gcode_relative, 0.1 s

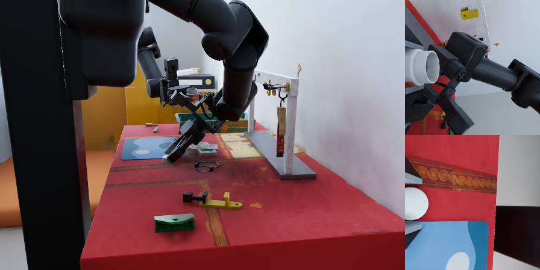R 128 -58 19, -70 -5 -71, -7 100 0, 49. L 217 68 175, 40 -92 -7, -91 -38 -13, 41. Camera 73 -1070 334, 15 96 -24, 99 -15 0

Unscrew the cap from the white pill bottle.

T1 G91 G1 X1.6 Y0.3 Z1.7 A0.0 B0.0 C0.0 S53.8
T2 G91 G1 X0.0 Y0.0 Z0.0 A0.0 B0.0 C0.0 S0.0
